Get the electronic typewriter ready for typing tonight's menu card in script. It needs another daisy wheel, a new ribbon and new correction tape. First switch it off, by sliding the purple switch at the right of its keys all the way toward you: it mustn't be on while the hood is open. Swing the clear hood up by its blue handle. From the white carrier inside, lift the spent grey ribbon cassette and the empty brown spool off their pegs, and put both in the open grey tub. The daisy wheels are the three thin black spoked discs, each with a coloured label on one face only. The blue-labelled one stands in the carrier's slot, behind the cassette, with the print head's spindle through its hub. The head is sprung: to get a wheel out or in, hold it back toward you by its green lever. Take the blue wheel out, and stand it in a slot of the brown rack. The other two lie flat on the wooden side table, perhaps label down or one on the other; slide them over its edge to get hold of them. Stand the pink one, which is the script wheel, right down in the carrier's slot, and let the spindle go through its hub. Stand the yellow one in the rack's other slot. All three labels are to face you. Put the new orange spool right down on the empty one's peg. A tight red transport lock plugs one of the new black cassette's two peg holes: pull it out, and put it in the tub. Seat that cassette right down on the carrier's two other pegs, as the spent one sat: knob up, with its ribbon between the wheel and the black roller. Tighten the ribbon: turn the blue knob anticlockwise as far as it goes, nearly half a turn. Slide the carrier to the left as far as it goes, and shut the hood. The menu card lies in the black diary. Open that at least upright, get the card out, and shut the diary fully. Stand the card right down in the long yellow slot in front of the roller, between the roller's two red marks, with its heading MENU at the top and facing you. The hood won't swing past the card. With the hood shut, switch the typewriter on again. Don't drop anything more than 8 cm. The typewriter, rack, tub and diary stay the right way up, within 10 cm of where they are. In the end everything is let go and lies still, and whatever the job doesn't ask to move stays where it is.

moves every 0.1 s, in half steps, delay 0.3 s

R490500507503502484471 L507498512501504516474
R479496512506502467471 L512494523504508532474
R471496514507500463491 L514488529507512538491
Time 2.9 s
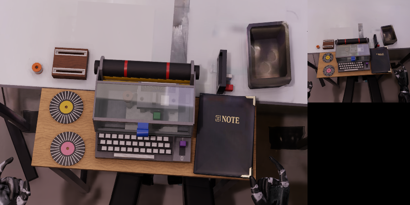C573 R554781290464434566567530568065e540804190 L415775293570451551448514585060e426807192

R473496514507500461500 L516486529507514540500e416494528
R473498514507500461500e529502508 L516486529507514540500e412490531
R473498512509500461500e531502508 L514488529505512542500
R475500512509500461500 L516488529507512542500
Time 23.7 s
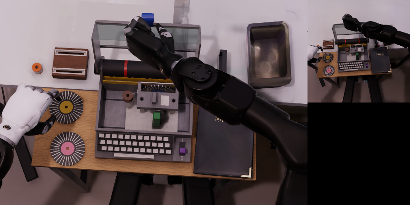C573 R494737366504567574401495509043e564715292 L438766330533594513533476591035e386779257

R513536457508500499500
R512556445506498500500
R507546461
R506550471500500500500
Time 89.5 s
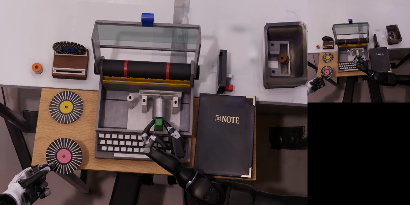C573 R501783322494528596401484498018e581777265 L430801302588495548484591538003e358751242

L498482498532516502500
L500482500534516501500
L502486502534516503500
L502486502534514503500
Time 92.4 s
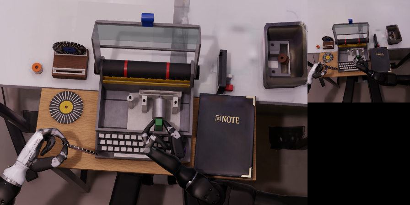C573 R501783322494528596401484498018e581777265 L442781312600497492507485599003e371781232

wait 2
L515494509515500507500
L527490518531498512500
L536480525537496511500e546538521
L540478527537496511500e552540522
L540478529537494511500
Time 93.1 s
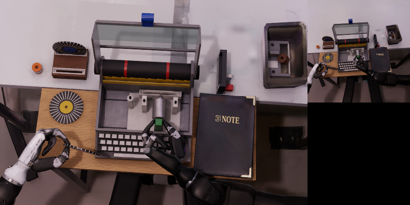C573 R501783322494529596401484498018e581777265 L444782313600505492508477597003e374783233

L542478531537492511500
L545474535535490513500
L547472537533490516500
L549472540531490518500
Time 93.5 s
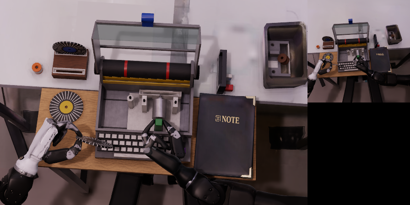C573 R501783322494529596401484498018e581777265 L452779318598518500509453588003e382788238

L551474542531488518500
L557468544528486522500
L561466544524484524500
L542470523515492511500
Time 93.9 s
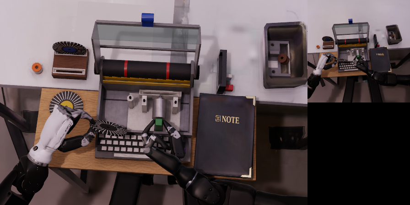C573 R501783322494529596401484498018e581777265 L460775325594531514510435576003e390790246

L544470523509492511500
L551478534508484525500
L544476523507490518500
L548470520505490516500
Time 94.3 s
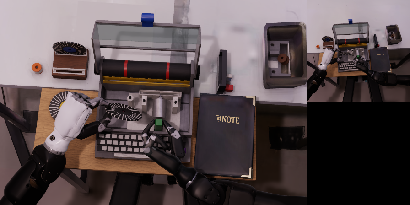C573 R501783322494529596401484498018e581777265 L469772332586543527513430570003e397790254

L551480534498482526500
L559478534492482529500
L560472530492484527500
L556478526488484525500e602508526
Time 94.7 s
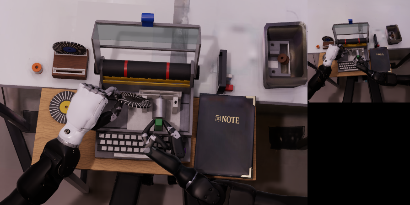C573 R501783322494529596401484498018e581777265 L477771339573558537516433573003e404788260

L552482522484484521500e627522511
L539486509486492505500
L537490507484492507500
L525492514483486515500e579492512
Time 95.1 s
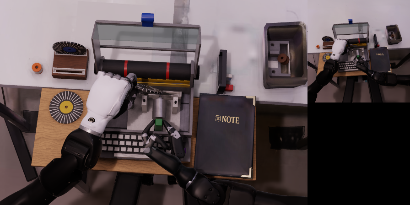C573 R501783322494529596401484498018e581777265 L486770345552576539519445581003e417786267

L529486510487492509500
L531488506488494507500
L521492510487490511500e559484510
L521492508485490509500e563482509
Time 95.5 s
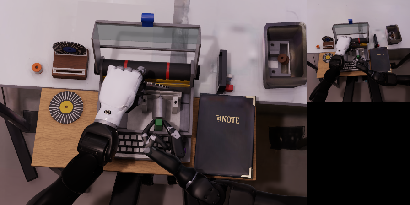C573 R501783322494529596401484498018e581777265 L492770347544584533517456588003e433787268

L524490502490496505500
L520492504489494509500
L515496507485488513500
L519492509485488511500e561470507
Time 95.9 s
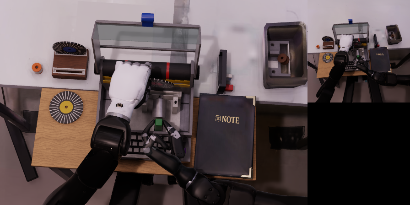C573 R501783322494529596401484498018e581777265 L494770349535590528513466593003e443783270

L518490503492496505500e542482503
L516490499
L506494500
L502496502
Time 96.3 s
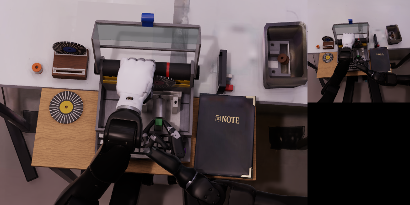C573 R501783322494529596401484498018e581777265 L496771351525594521508477597003e450780272

L500496502
L500496500
L500496500
hold
hold
